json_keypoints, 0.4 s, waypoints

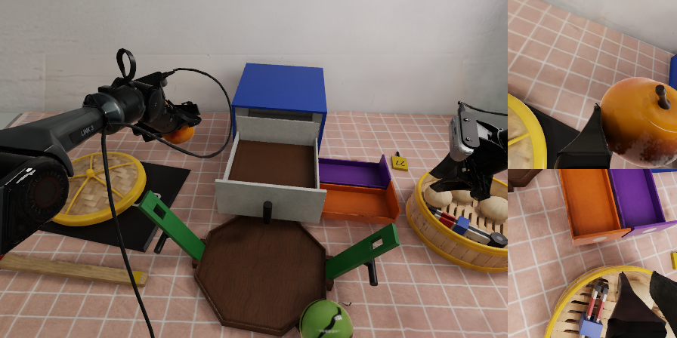R 426 -326 112, 31 40 -86, 93 -33 17, 27. L 609 208 106, 70 -3 -72, 21 -95 24, 73. Camera 15 33 510, 74 -1 -67, -1 -100 1
{"right": {"points": [389.3, -374.1, 216.1, 404.2, -318.4, 108.3, 447.7, -334.0, 116.4]}, "left": {"points": [525.4, 211.6, 192.3, 618.7, 163.8, 117.6, 599.2, 252.1, 94.9]}}

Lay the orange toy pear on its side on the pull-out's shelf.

{"right": {"points": [439.9, -340.1, 185.1, 441.7, -283.0, 77.0, 487.6, -291.0, 83.8]}, "left": {"points": [502.2, 194.7, 208.9, 592.7, 145.6, 134.7, 564.1, 214.8, 99.9]}}
